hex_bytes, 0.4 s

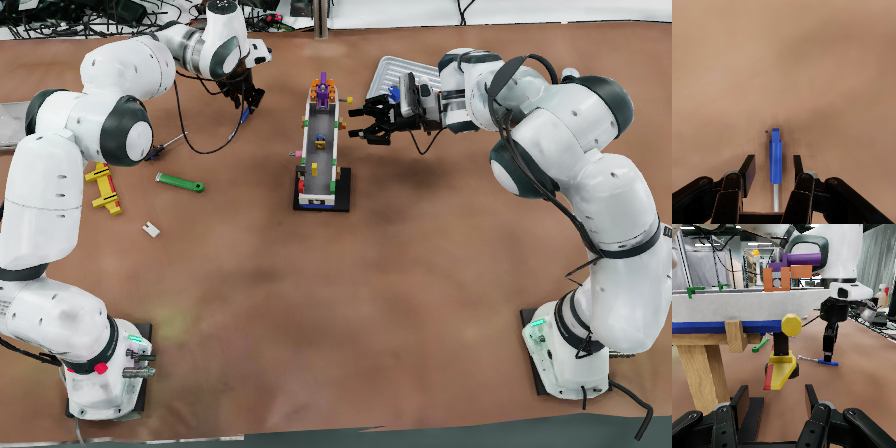R 44 1068 790, -97 23 1, 1 1 100, 60. L -258 1187 936, -1 100 -2, 92 0 -39, 42. Camera 1221, 0 90 43, 100 0 0

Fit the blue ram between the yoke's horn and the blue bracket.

7FC7FD80280080080050E7FE80788F800800800869
